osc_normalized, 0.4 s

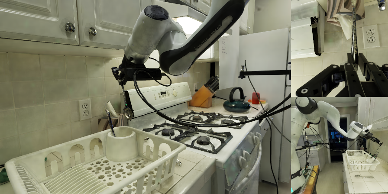R 800 -83 320, 67 -43 -60, 54 84 1, 13. Camera 368 530 365, 46 -88 -15, -89 -46 -2

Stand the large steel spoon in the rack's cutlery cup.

[0.027, 0.014, -0.326, -0.018, -0.026, 0.019, 1.00]
